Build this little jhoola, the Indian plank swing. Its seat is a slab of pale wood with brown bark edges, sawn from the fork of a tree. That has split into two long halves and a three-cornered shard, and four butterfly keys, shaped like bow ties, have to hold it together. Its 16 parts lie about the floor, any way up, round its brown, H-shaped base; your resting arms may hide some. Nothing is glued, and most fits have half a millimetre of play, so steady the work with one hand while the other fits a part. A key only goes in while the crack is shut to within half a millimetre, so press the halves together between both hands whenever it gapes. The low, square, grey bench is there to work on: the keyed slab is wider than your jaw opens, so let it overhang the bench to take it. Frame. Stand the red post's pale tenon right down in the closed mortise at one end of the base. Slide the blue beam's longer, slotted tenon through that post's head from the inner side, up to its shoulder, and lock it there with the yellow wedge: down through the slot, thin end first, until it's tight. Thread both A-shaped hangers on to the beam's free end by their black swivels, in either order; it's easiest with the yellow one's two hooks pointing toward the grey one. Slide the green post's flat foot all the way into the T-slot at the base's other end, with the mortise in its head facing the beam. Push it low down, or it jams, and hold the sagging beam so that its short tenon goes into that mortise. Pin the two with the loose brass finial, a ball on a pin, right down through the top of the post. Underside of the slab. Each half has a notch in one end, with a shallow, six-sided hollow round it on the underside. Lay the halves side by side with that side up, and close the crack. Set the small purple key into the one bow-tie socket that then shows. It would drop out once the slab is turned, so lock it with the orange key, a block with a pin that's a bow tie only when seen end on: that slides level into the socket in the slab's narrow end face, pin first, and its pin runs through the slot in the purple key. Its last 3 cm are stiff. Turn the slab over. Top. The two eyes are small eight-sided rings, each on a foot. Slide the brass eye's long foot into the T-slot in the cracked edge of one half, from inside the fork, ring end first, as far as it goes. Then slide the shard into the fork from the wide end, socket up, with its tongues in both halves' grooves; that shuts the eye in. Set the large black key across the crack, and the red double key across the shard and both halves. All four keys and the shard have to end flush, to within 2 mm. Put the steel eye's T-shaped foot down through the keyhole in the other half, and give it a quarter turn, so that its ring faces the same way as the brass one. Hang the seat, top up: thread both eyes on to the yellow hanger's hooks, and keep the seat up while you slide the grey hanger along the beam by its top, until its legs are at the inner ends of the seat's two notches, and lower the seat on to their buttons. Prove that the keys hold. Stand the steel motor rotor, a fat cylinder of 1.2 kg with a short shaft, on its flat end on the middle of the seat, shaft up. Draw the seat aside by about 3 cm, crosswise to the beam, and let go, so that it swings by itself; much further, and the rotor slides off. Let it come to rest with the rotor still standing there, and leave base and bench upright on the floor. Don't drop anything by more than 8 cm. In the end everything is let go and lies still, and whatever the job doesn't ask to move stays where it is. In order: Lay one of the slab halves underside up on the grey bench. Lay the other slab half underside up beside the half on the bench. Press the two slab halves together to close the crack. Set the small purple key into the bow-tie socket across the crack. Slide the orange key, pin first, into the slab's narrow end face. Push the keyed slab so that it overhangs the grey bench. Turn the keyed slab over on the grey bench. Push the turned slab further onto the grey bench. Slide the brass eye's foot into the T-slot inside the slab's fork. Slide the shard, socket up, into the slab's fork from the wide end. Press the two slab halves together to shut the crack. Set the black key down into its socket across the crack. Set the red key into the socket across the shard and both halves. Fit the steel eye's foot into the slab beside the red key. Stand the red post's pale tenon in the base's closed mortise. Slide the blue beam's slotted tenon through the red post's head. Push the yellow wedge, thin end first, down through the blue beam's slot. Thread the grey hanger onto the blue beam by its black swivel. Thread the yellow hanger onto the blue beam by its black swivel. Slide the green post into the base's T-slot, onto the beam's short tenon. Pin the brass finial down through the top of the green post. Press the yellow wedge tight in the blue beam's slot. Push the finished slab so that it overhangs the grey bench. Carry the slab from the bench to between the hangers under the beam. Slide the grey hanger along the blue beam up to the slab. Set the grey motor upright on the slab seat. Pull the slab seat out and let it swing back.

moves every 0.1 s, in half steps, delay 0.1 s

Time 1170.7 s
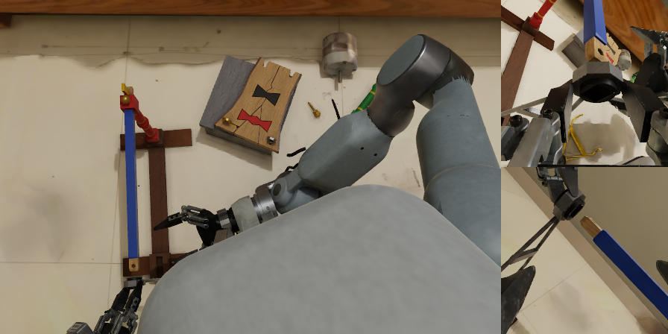C578 R452730259406502466476426563101e574664325 L443728242527534590571430505040e397618154

hold
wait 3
L500500504
L500500511
L500500513e530504464
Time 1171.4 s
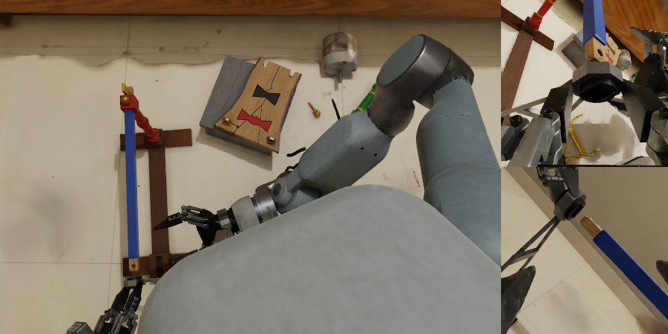C578 R452730259406502466476426563101e574664325 L443728243527534590571429505040e397618153

L501498513e541504453
L491496518
L494496517
L497498514e536510466
